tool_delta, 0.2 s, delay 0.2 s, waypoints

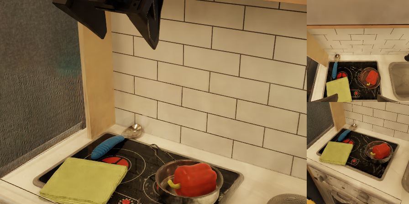R -34 140 499, 39 68 62, 84 1 -54, 73. Camera 390, 0 41 91, 100 0 0

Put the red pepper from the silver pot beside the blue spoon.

R477514537490500509486
